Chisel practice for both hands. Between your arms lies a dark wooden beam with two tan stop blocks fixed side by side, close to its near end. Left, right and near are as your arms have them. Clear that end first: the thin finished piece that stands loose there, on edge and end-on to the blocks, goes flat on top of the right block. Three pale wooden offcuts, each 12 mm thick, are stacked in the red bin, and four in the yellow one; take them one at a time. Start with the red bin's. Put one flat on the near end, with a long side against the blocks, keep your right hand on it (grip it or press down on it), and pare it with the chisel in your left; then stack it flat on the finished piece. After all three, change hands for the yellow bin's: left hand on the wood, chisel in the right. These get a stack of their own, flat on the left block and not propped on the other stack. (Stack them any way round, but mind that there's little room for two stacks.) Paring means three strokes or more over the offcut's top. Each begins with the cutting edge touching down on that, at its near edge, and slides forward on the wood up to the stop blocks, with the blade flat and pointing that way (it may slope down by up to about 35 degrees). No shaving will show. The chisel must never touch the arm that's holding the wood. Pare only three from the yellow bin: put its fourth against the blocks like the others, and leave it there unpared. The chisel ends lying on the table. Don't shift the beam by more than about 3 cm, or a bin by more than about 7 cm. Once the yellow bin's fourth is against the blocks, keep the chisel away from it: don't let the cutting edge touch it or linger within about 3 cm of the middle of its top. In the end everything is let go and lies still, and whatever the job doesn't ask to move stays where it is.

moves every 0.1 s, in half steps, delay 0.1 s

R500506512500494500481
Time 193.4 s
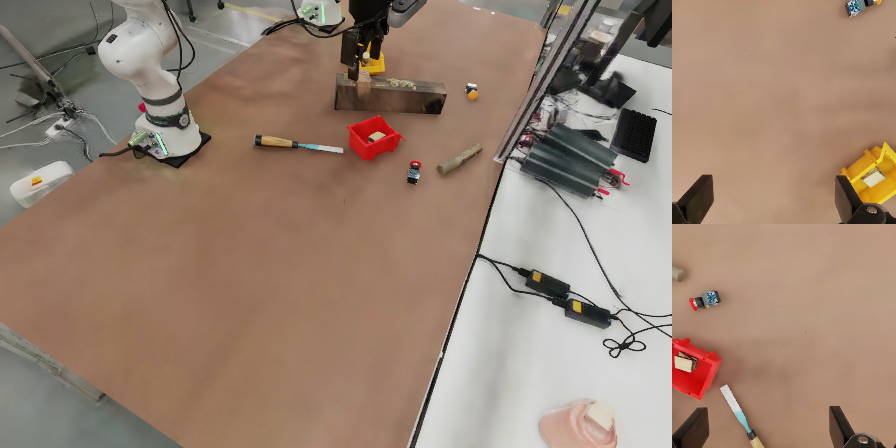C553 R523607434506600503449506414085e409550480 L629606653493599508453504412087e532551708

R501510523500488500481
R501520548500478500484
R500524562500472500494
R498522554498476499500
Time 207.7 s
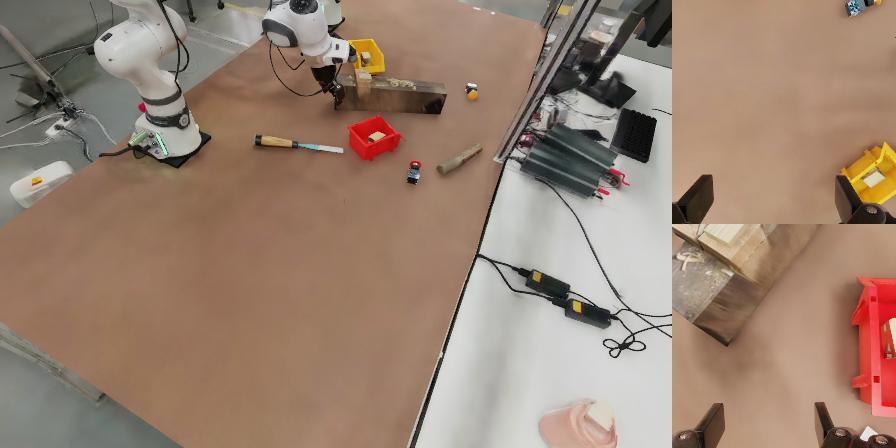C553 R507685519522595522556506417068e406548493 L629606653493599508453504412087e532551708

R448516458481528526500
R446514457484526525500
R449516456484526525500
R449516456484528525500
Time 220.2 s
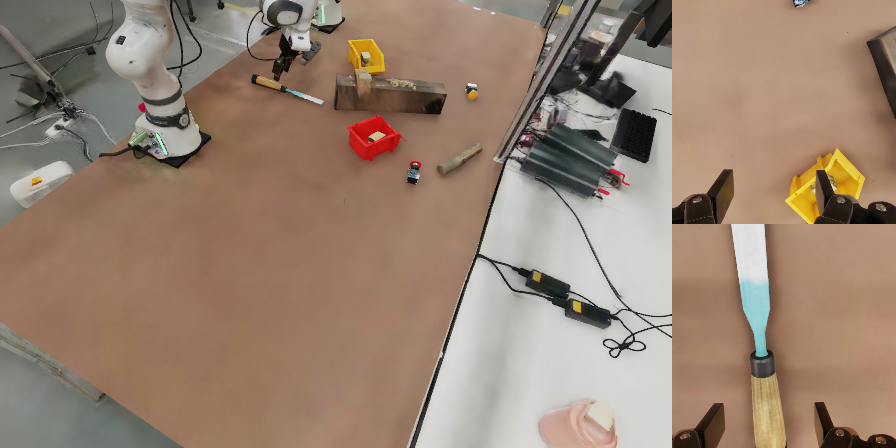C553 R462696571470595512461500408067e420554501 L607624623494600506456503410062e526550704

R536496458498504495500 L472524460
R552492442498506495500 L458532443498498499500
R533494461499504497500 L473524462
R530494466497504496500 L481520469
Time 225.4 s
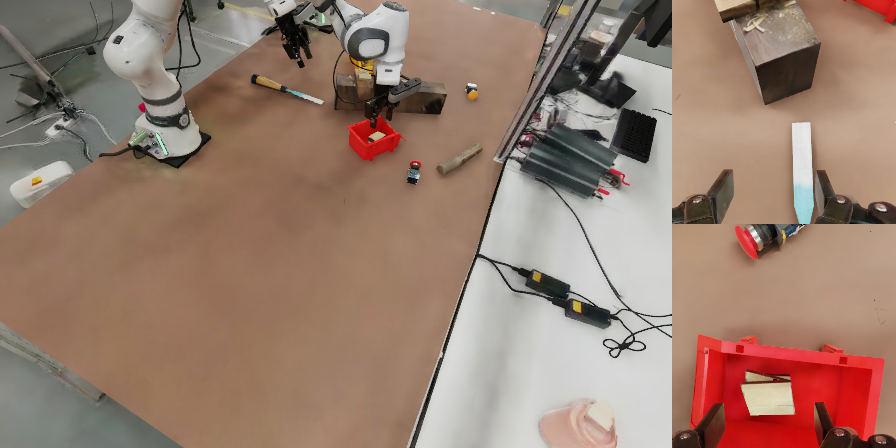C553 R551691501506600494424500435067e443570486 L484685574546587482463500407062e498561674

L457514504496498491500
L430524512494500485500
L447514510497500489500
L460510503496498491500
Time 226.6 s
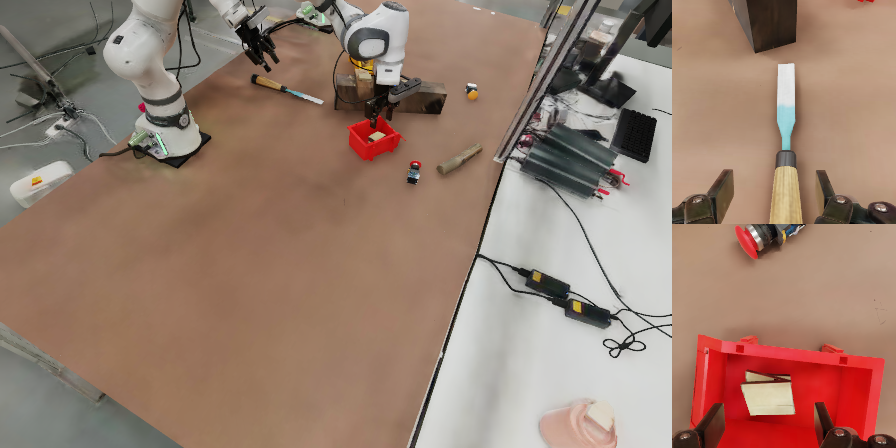C553 R551691501506600494424500435067e443570486 L454695580562575475464499407062e480573666

L486506497499498497500
L488506500
L486502504499500497500
L490500501497500496500
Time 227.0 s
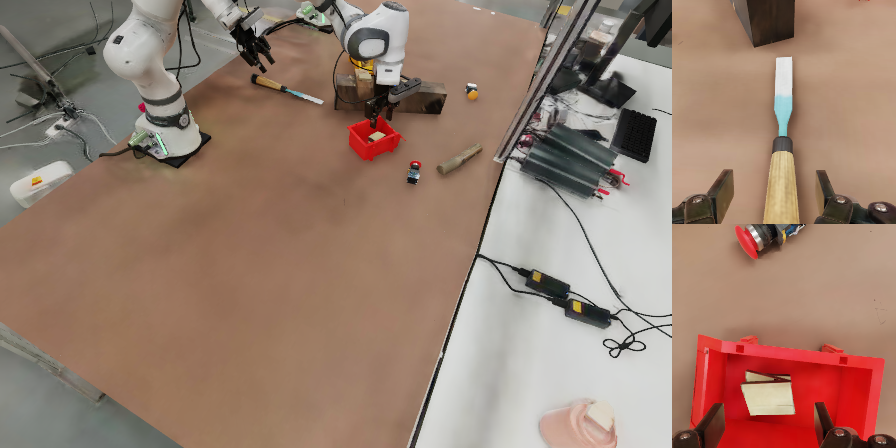C553 R551691501506600494424500435067e443570486 L451695580563574475464499407062e477576665

L488504500
L487506502498500495500
L488504500
L489502499
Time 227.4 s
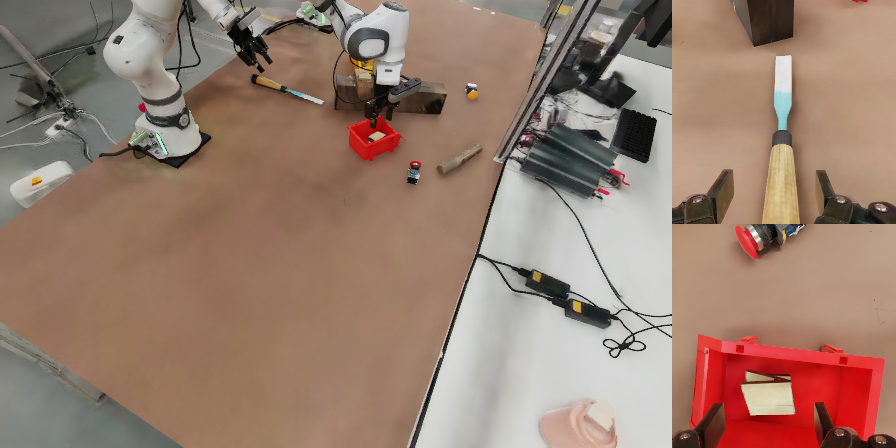C553 R551691501506600494424500435067e443570486 L449696581565572475464500407062e475577664

L495502497
hold
hold
hold
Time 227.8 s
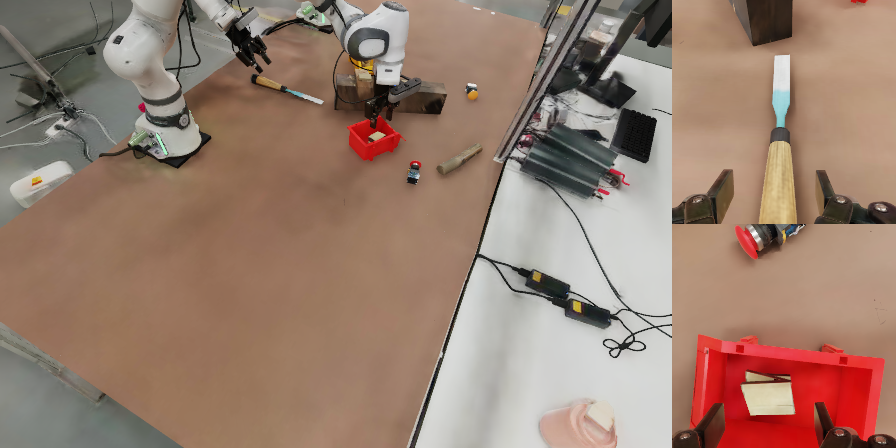C553 R551691501506600494424500435067e443570486 L448697581565572475464499407062e474578664

hold
R498510504500496500500 L506512497
R498522508500490500500 L515524494
R499540511500486500500 L518542492
R500546509500486500500 L514546492
R501540507500488500500 L509540496
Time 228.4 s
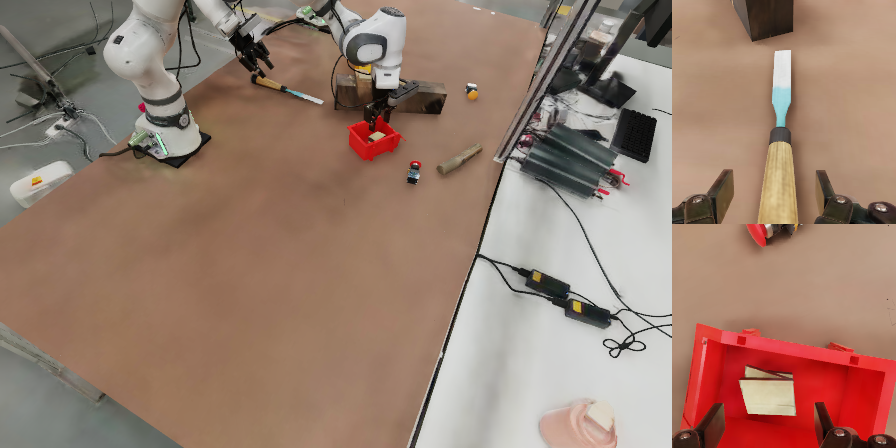C553 R550698503506600494430500428067e445572487 L452704580565572475464500407062e474581662

R501528507498490499500 L506530494
R502520505498492499500 L506522494
R500520504500494500500 L505518496
R502518501 L501516498
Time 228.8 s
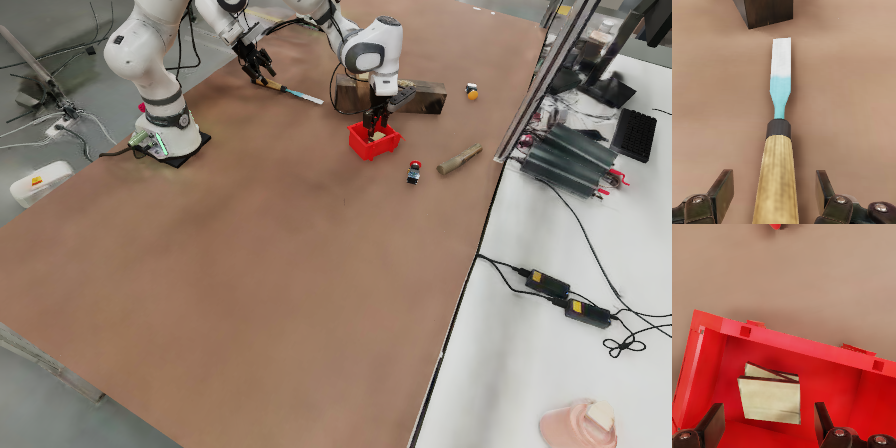C553 R549703504507600494435500424067e447574487 L453709579565572475464500407062e474584660

R503516499 L499514497
R503514499 L499514497
R503516499 L499516497
R504516500 L498514499
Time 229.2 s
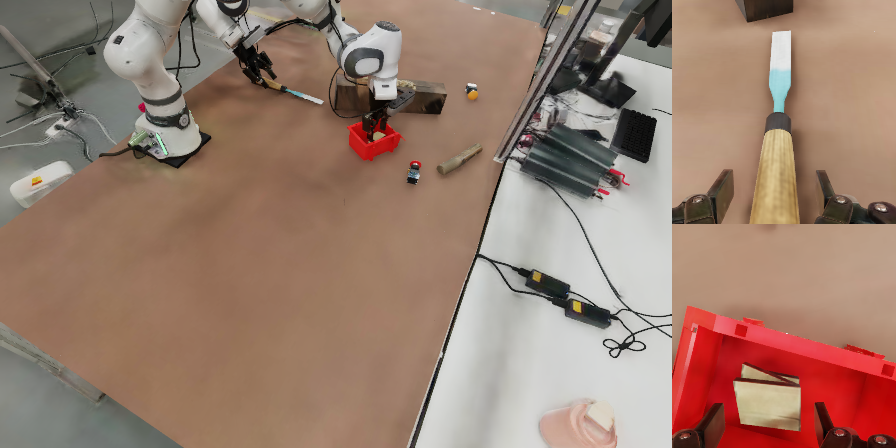C553 R549706504506600495435500424067e448576486 L453712579565572475464500407062e474585659

R504510502 L498508499
R504504500
hold
hold
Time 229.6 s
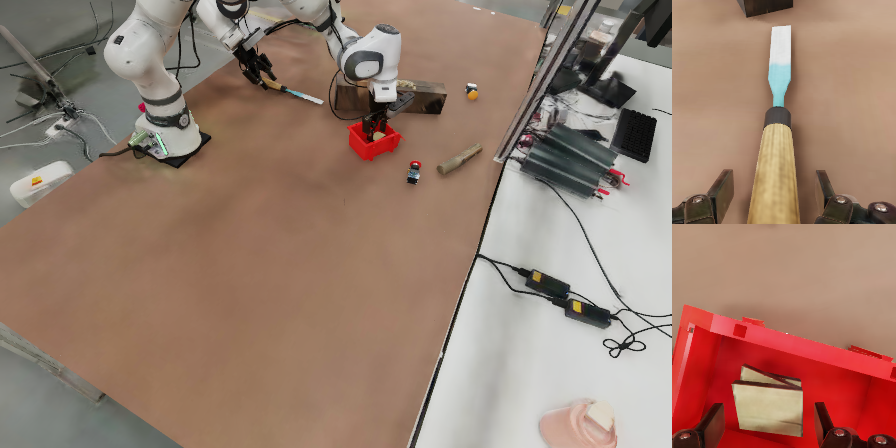C553 R550707504507600495435500424067e448576486 L453713579565572475464500407062e473586659

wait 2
R500500500500498500460 L500500500500500500460
R500500500500498500460 L502500501500500500460
R500500500500500500460 L502500501500500500460
R500500500500500500460 L500500500500500500460
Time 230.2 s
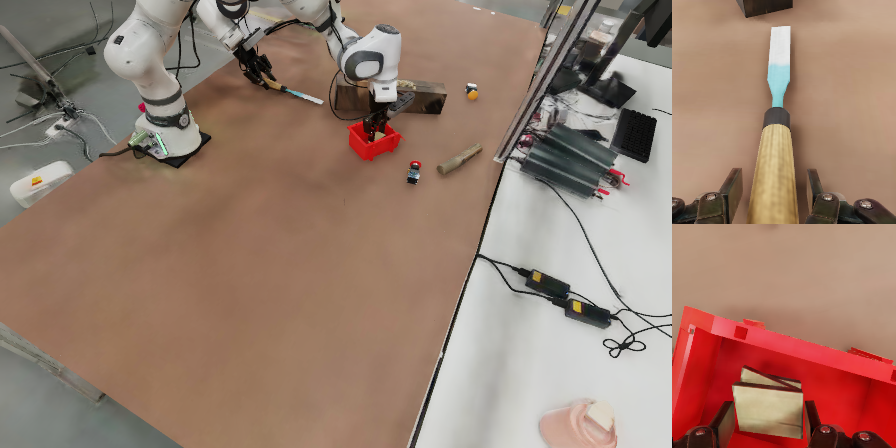C553 R550707504507600494435500424048e449577486 L453713579565572475464500407037e473586659

R500500500500500500460 L500500500500500500460
R500500500500500500460 L500500500500500500467
R500500500500500500460 L500500500500500500468
L500500500500500500468
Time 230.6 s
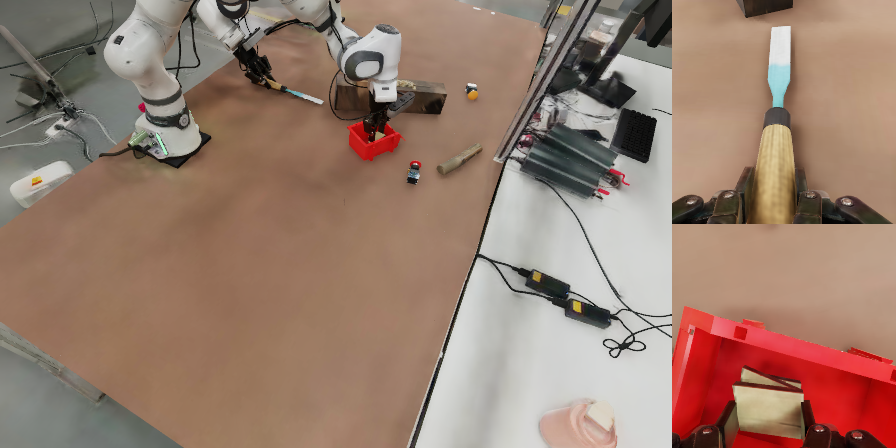C553 R550707504507600494436500424048e448576486 L453713579565572475464500407033e474585659

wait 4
R500484500500498500490 L500486500
R500468500500494500490 L500470500
R496430503500488500490 L497432496501498503490
R490404506501482503490 L496404495
R473420524501478503490 L496402491503496504490
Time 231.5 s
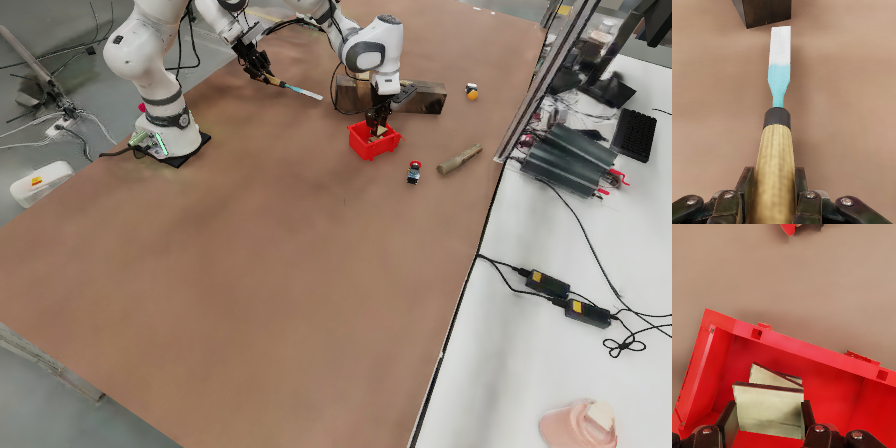C553 R550695505507600495442500418048e444572486 L452701577564573475465499406033e475581661

R461452538503476504490 L494420494503496504490
R459482541504476502490 L492442493504496505490
R462482541503476499490 L494438490504496505490
R459478541503476499490 L497430489505494507490
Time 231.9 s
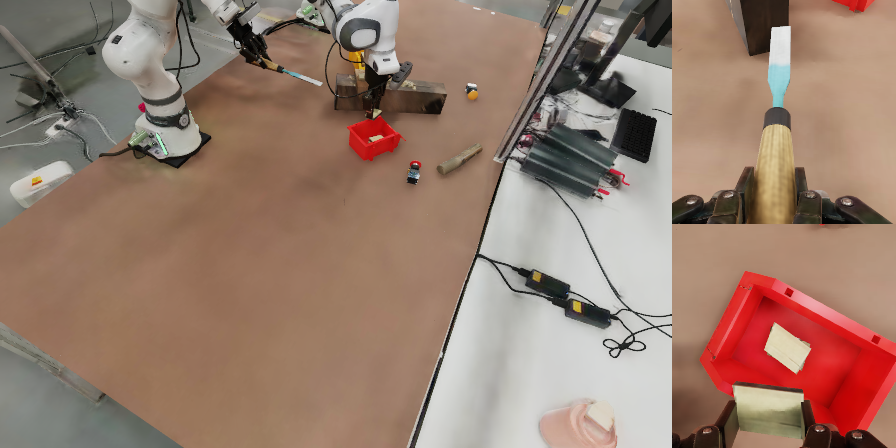C553 R543687512507600497458500409048e437565487 L450687575562575477467499406033e478574665

R455486549502478501490 L499432490503492506490
R457486545502478501490 L504434484506488510490
R457486545502474501490 L506436481507486513490
R457486545502476501490 L510440478506486515490
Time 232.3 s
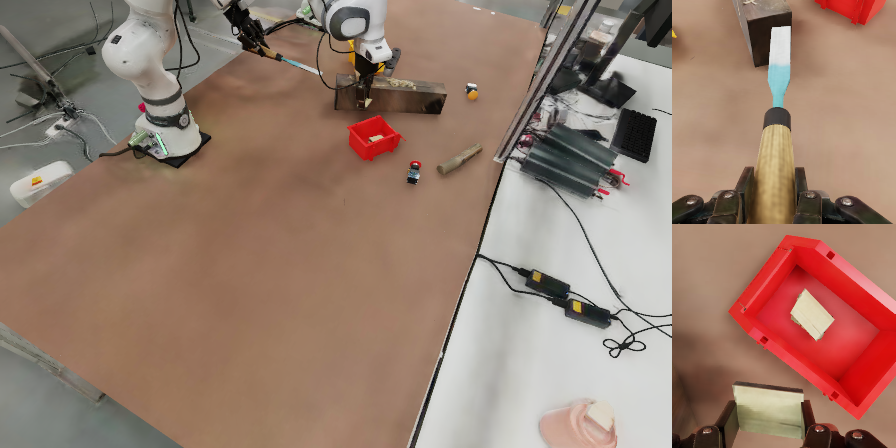C553 R533684524506600499477500403048e432560489 L451672571557581485476499403033e481571667

R461486547502478501490 L509460487503492511490
R465488552502478501490 L504482497503494506490
R465490556502478501490 L502492496503494504490
R471492562500480500490 L503490495
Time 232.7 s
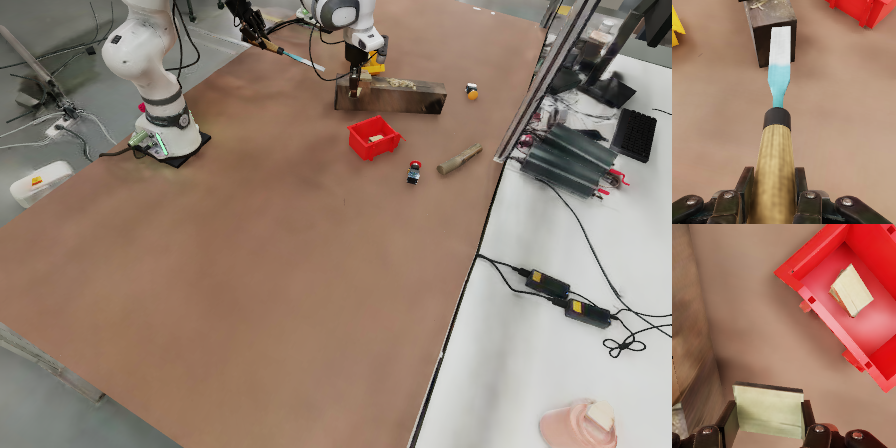C553 R527682534506600500492501400048e428558492 L452668570554584488480499402033e483570667

R477496563501480503490 L501494498
R480498566501482503490
R492500560499486502490
R500502550500490500490
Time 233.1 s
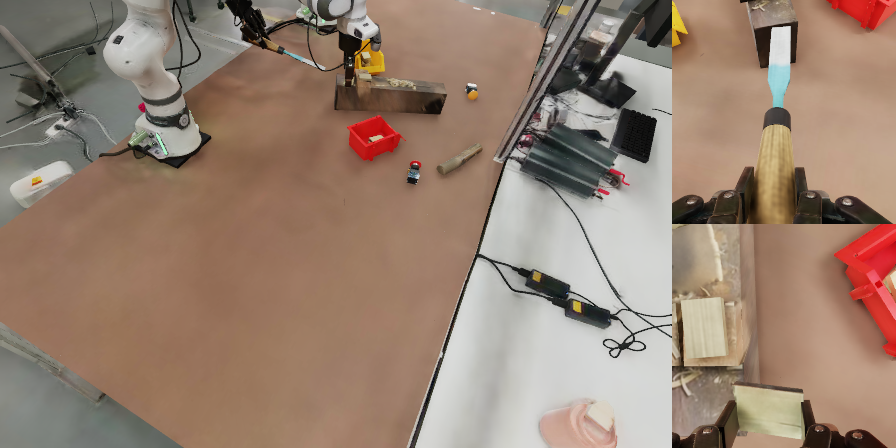C553 R523681547505600501505501400048e428559494 L453668570554584489481499402033e483570667

R502504542500492500490
R501504532
R500502525500496500490
R501502523499496502490
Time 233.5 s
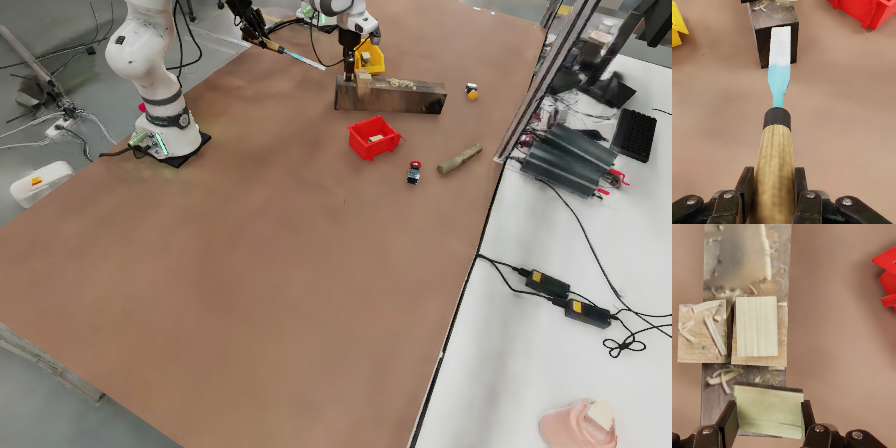C553 R523682555505600501509501400048e431560496 L453667570554584489481499402033e483570667

R501502510
R501500510
R501500510500498500490
R500502516
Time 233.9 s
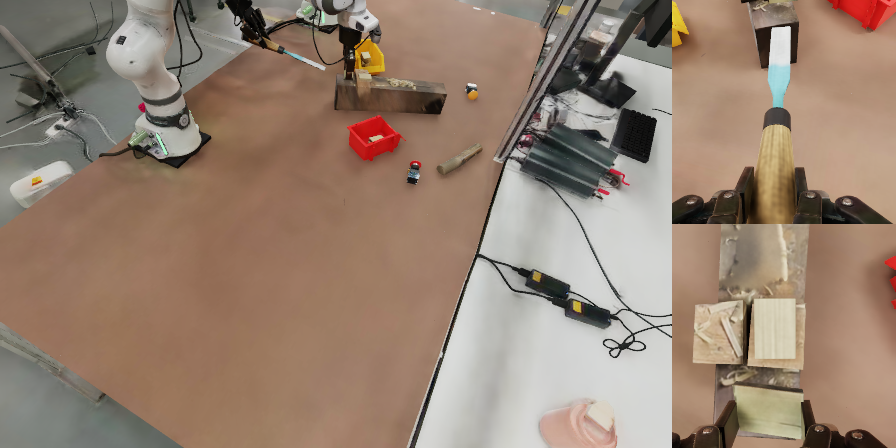C553 R524682557504600501511501401048e432562497 L453667570554584489481500402033e483570667

R500504516
R501502514500498500490
R502500508
hold
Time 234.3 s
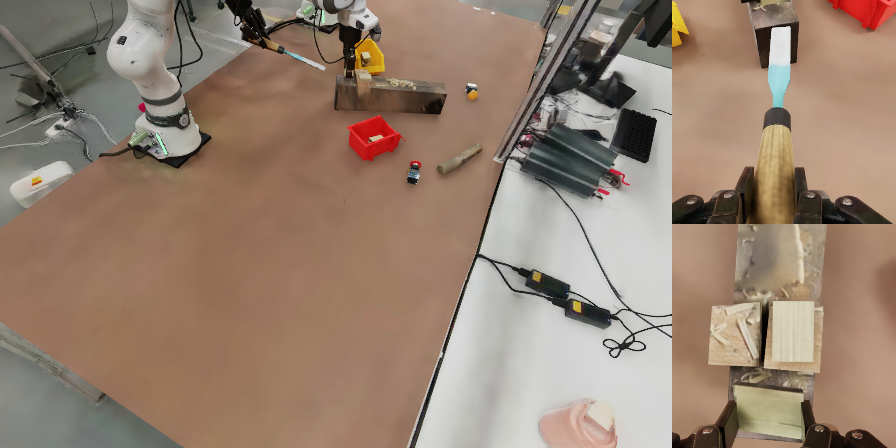C553 R524682560504600501513501401048e433562498 L453667570554584489481500402033e483570667

hold
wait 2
R505516498500498500490 L511504497
R512532500500496500490 L522506494500498500490
R518530501 L546514486499494497490
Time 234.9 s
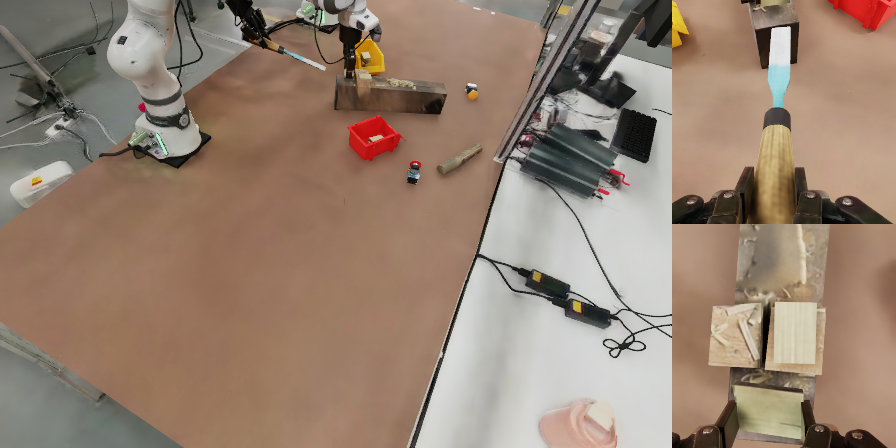C553 R524685559504600501514501401048e434563498 L455668569554584490482500402033e484570667

R517514502 L555518482499492497490
R511498501 L545516484499494497490
R506500501 L535512490498496499490
R504504500 L531506494
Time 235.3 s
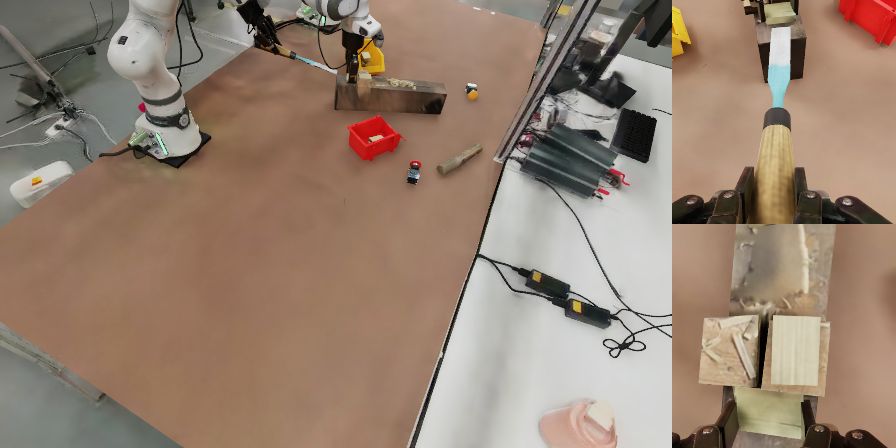C553 R526687560503600501514501401048e437565498 L465671566556583493487501401033e487571665

R504506500 L532506495498498499490
R506508501 L530506496
R506506501 L522502498
R506504501 L514502499498500499490
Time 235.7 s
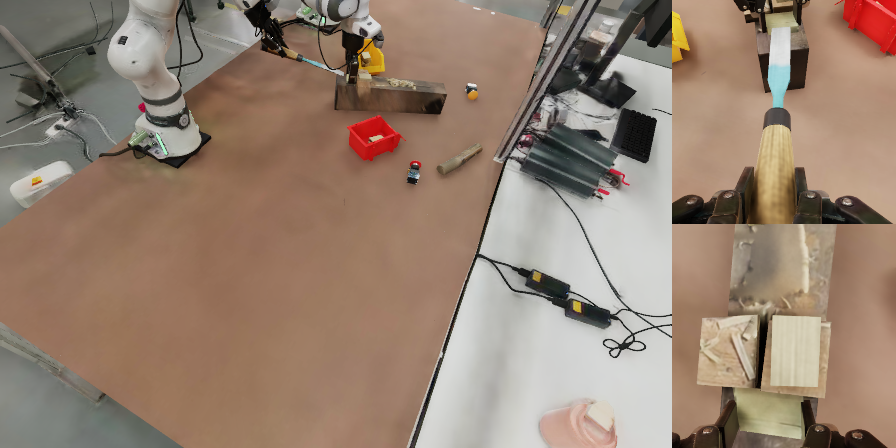C553 R526688559503600501514501401048e437566498 L470672566556583494488500401033e488571665

R506504501 L516502500
R506504501 L516502500
R506504501 L516502500
R506504501 L515500501
